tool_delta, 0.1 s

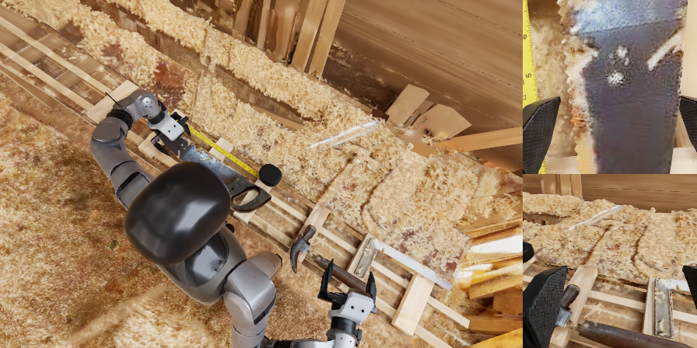R 193 743 0, 29 29 91, 95 4 -31, 82. L -258 917 368, 33 88 -34, -66 -5 -75, 82. Camera 952, 0 96 28, 100 0 0

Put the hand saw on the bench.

R500500500 L500499499501500499460
